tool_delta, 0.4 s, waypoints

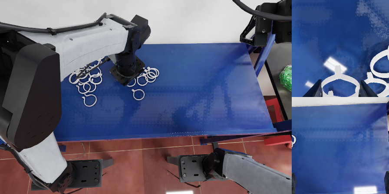R 265 252 232, -2 89 45, 100 1 2, 98. L -45 525 262, 1 100 0, 74 -1 67, 42. Camera 556, 3 94 35, 100 -3 0

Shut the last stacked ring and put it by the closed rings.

R500500500 L500498501500500500513
